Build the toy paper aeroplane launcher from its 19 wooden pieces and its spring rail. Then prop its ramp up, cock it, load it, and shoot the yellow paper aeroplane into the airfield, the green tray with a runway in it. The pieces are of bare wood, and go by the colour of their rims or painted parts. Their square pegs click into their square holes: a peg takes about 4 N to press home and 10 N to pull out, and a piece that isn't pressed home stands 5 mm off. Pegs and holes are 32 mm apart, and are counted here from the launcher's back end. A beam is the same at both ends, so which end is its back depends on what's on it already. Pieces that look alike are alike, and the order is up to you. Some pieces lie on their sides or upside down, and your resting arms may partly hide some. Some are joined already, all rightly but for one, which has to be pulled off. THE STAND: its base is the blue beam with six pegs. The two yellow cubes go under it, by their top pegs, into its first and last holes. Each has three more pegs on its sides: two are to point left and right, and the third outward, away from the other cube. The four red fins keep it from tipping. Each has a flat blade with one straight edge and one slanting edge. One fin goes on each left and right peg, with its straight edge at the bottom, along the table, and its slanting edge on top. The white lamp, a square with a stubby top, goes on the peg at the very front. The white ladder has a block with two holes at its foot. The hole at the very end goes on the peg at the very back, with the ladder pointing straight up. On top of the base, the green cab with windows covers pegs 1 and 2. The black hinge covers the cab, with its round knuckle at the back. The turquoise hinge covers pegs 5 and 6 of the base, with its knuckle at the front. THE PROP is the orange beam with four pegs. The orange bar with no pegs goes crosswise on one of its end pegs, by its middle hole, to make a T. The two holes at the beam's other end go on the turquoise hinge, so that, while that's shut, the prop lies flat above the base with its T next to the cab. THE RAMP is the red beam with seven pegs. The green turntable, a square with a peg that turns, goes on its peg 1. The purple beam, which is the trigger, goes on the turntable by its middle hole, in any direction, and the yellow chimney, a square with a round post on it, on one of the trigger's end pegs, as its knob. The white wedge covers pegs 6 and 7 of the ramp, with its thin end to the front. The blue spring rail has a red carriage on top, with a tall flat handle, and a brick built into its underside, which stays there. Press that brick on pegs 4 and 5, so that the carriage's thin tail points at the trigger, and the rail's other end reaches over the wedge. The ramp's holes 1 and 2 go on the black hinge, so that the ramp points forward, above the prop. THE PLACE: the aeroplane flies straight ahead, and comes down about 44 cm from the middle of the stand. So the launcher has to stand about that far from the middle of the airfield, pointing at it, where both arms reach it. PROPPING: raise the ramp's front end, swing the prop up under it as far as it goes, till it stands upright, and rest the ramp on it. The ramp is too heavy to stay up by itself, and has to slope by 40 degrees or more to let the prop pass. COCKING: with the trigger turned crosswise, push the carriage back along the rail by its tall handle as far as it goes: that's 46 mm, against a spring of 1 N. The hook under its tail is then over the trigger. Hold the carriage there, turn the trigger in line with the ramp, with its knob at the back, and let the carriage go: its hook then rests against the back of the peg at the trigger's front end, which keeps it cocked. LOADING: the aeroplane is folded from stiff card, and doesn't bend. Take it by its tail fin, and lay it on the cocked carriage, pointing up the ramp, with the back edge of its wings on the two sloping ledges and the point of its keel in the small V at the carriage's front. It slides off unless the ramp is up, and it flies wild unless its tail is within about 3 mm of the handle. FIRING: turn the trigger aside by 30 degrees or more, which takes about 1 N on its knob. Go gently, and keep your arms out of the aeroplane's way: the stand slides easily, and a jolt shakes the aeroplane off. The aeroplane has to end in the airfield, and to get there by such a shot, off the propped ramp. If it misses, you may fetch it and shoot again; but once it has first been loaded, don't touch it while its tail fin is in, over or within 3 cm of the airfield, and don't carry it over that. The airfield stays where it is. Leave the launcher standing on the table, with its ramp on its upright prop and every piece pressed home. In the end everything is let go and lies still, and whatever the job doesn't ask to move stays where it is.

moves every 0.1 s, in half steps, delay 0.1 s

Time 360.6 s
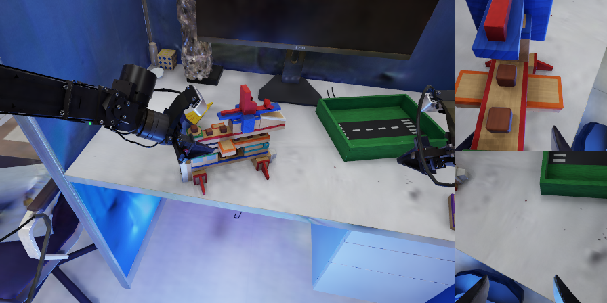C544 R586594339475580554596513525052 L491607362580555523531494405053

L509454522520504487500
L505460517516504488500
R518504501498508498500 L487452506511504494500
R534510501499516496500 L470446495507502497500
R558518503497526493500 L465448489
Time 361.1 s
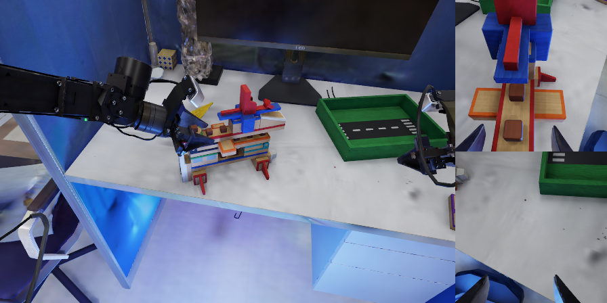C544 R587594338476581554596513523052 L491600364583549525530499405053

R572522503495534493500 L465458489
R579522500495538491500 L479478491
R580522496495538491500 L493492495
R553512498497526495500 L501500496
R554514494497526495500
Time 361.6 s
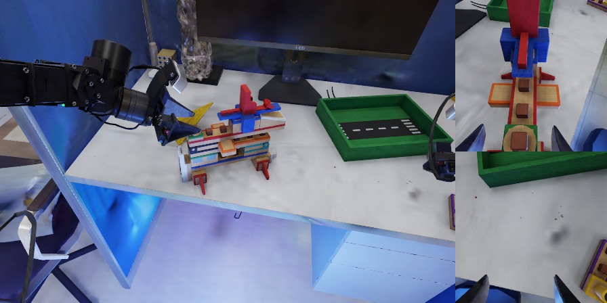C544 R602599338494584554600508498052 L485593363583549526530500405053

R566518492497532493500
R554514492499526494500
R552516490499524494500
R563524487497530493500
R554520488497526493500
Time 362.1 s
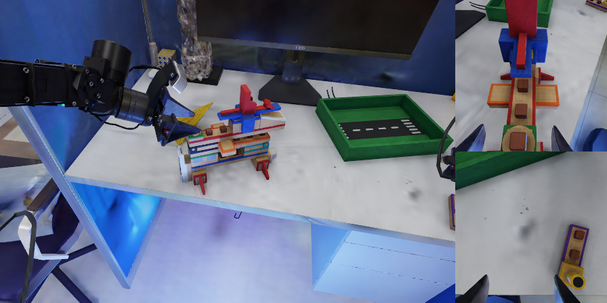C544 R614603335507585552597505478052 L485593362583549526530500405053

R549528487499524496500
R553540486499524496500
R553544486497524495500
R538542492499518494500
R523542493501512496500
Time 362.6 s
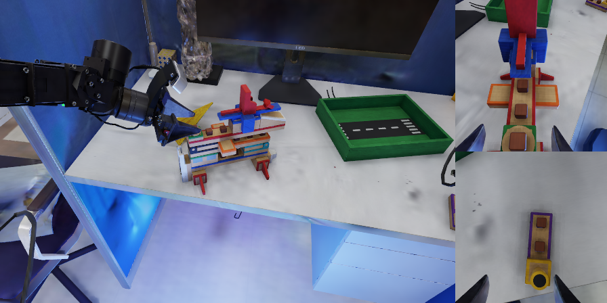C544 R625612332519586547592502460052 L485593362584548526530500405053

R517538495501508496500
R517530497501506496500
R514522498501506496500
R512518502
R512516504
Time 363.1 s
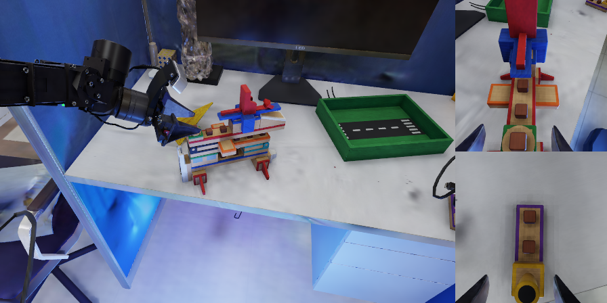C544 R627620330521587545590501456052 L485593362584548526530500405053

R512514504
R510514504
R509514505
R510514504
R510506502
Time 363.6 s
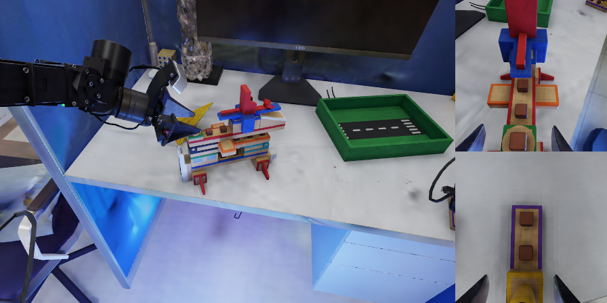C544 R628624331521587545590501455052 L485593362584548526530500405053

R506500501
R506500501
R506500501
R506500501
R506500499
R504500499
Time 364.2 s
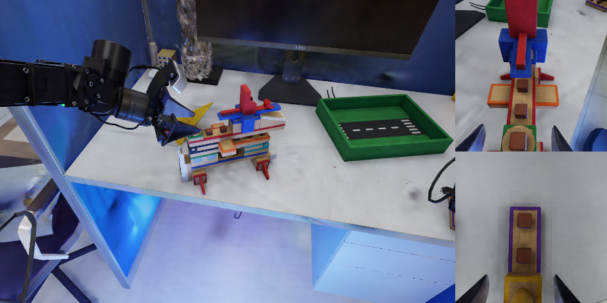C544 R628625331522586545589501455052 L485593362584548526530500405053

hold
hold
R505512507498502500500
R506522511
R508520513
R506510513
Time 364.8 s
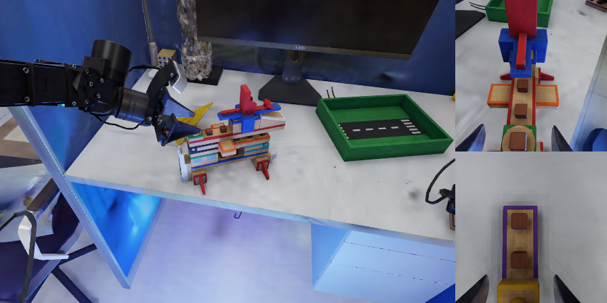C544 R629628332523587544589500454052 L485593362584548526530500405053

R506508511
R506508511
R506508511
R506508511
R504510511
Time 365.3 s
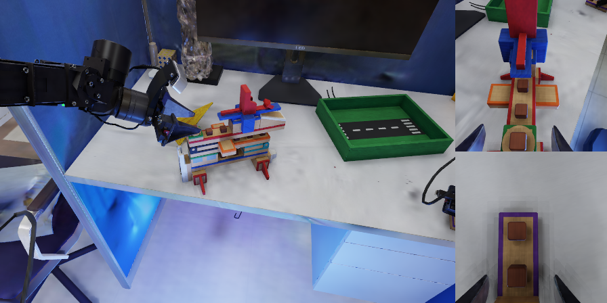C544 R631631334523587544589500454052 L485593362584548526530500405053

R504506511
R503500507502500498460
R501498504502500498460
R501498504502500500461
R500498502500500500470
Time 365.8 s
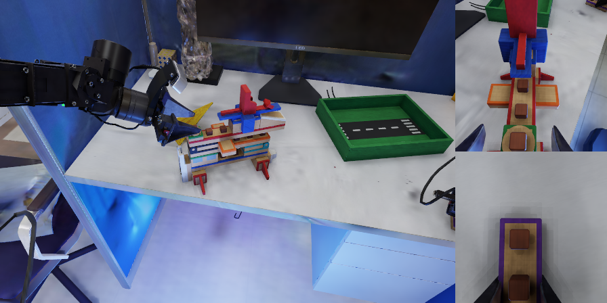C544 R631633335523587544589500453031 L485593362584548526530500405053

R500498502500500500470
R500498502500500500470
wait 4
R500476500 L483486493500494502500
R500450500 L464472486499486504500
R497420520502496498490 L437456474497476506500
R492408539500494500490 L418450467493468509500
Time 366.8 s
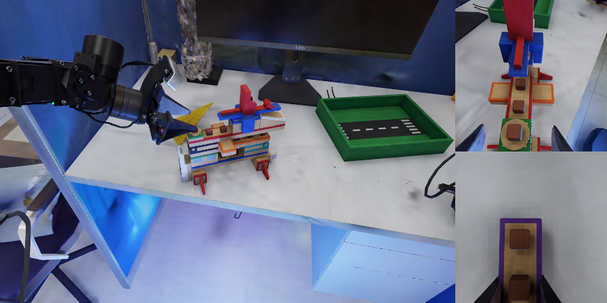C544 R631626336524586545589500454031 L482589360582549529533501406053

R485418544500494500490 L423460462491468509500
R482434536500494500490 L435474460491472509500
R481444531 L441482461491474509500
R489462521 L459490475493482505500
R487460520500496500490 L462494472493480505500
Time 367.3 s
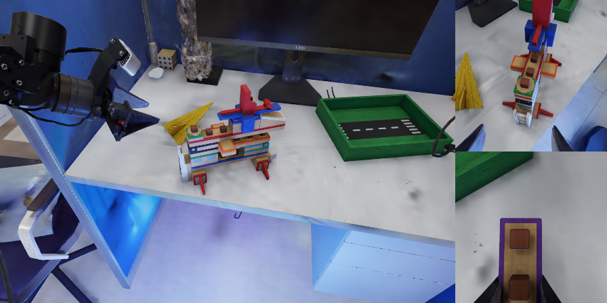C544 R629608347522585548591499459031 L466578351572554544552500415053

R480452523 L451496462491476507500
R476436535502494498490 L442486455493474507500
R483462520 L462494472495482505500
R481466519500496502490 L466502470493482505500
R472458526500494500490 L461504464493478505500
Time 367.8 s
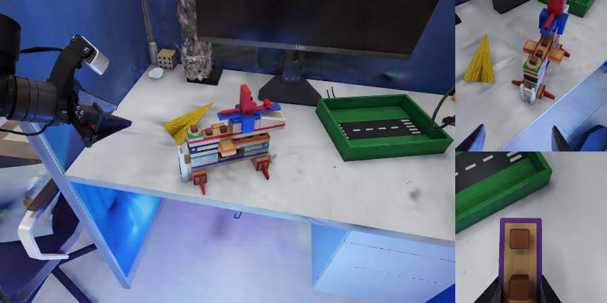C544 R624597353521584549593499462031 L456575343562558553565500424053

R464444535502492498490 L454498454493476505500
R477466521 L468502471495482503500
R475472520500496500490 L477508478493486503500
R463466527500494500490 L479508481493488503500
R454452537502492500490 L477506478495486503500
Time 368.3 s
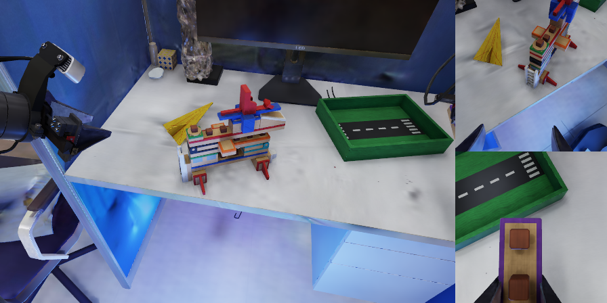C544 R617587360518584552594499467031 L449574335554560559573500432053

R470468522 L484506485498490502500
R469476519500496500490 L491508495498494502500
R458472526500494500490 L494508501
R444462536502490500490 L495506503
R464476521502494500490 L495506503
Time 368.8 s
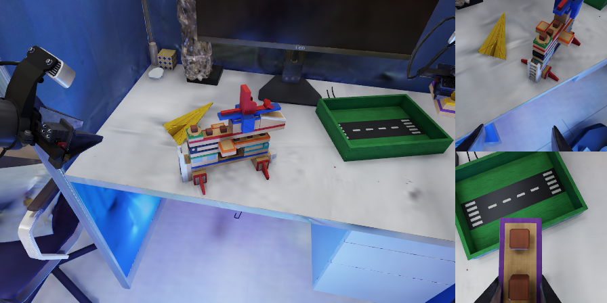C544 R607578368515583554596500474031 L447574332552561560576500435053

R465482519500494500490 L496506501
R454476525500494498490 L498504502
R438468533504490499490
R461480518502494500490
R463484517502496500490
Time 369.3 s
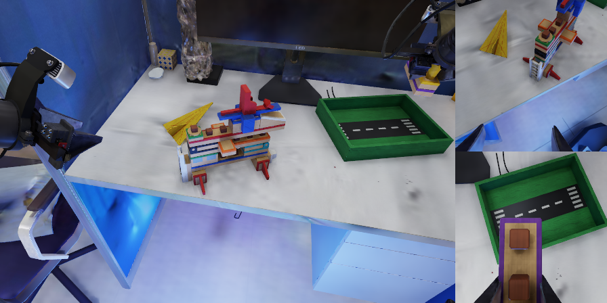C544 R595571374511582557598500481031 L447574333551562561577500436053

R448482520502494500490
R433476526502490500490
R457484518502494500490
R459488514502494500490
R447484516502494500490
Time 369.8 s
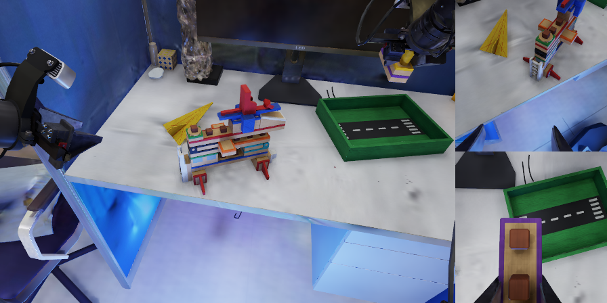C544 R583567379507581559599501487031 L447574333550562561577500436053

R430480520502490500490
R453488513502494500490
R458490510502494500490
R446488512502494498490
R427484513504490501490
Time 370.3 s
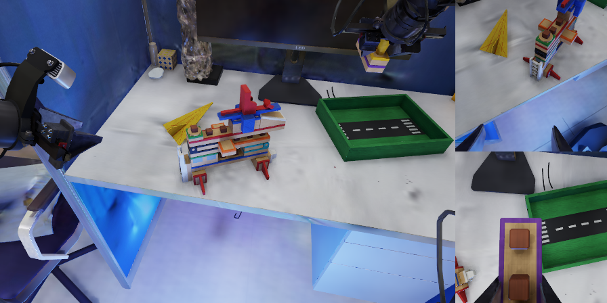C544 R570564383503580560600501494031 L447574333550562561577500436053

R452492507502494500490
R457492505502496500490
R444492506502494500490
R426490505502490502490
R451494503502494502490
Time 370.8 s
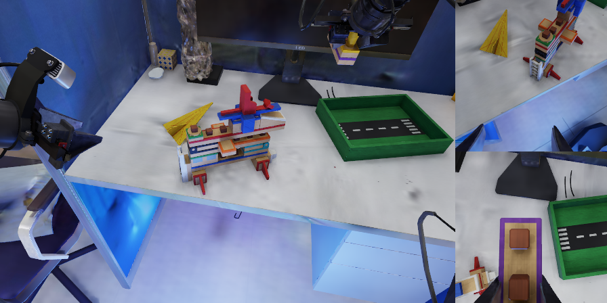C544 R555561385497578562600502501031 L447574333550562561577500436053

R454496499502496500490
R441496499502494500490
R426496497502492500490
R452498497
R456500495500496500490
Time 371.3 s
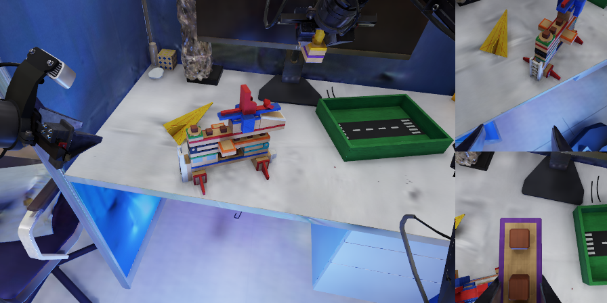C544 R539561384492578562600504509031 L447574333550562561577500436053

R446500494500494500490
R427502489500492502490
R451502492500494502490
R457504491500496500490
R447506488500496500490
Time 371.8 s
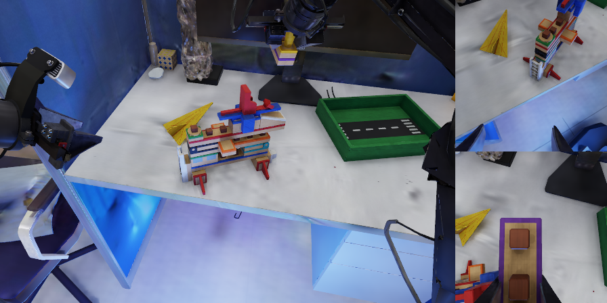C544 R526561382487578561599505515031 L447574333550562561577500436053

R428510481500492500490
R452508486
R461512488500496498490
R452516486500496498490
R434522480498494500490
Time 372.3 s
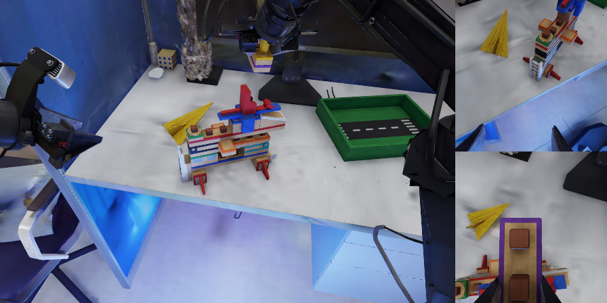C544 R513564378484579559598505520031 L447574333550562561577500436053

R453516487
R463518488498498500490
R458528483498498498490
R445540475495496495490
R460526484
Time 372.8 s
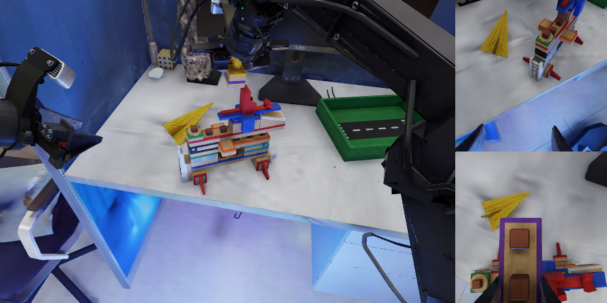C544 R501570373482581555597504525031 L447574333550562561577500436053

R470528485498498498490
R467534481499498496490
R452542472497496495490
R462524482
R474528486498498498490
